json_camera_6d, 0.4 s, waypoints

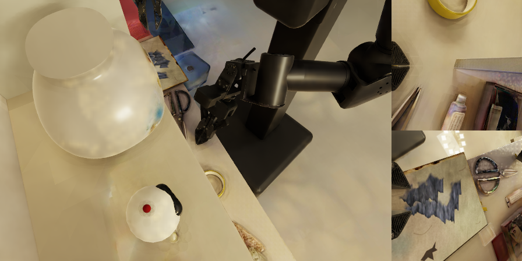R -158 -374 900, 7 93 35, -100 8 -1, 27. L 15 29 773, -38 75 54, -72 -61 33, 1. Camera 719, -3 -46 -89
{"right": {"position": [-0.158, -0.374, 0.900], "rotation": [0.034, 0.347, -0.937, -0.997, 0.078, -0.007], "gripper": 0.027}, "left": {"position": [0.015, 0.029, 0.773], "rotation": [-0.574, 0.269, -0.773, -0.724, -0.608, 0.326], "gripper": 0.001}}

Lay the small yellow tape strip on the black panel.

{"right": {"position": [-0.158, -0.374, 0.900], "rotation": [0.032, 0.347, -0.937, -0.997, 0.077, -0.006], "gripper": 0.026}, "left": {"position": [0.010, -0.004, 0.745], "rotation": [-0.729, 0.095, -0.678, -0.488, -0.766, 0.418], "gripper": 0.000}}
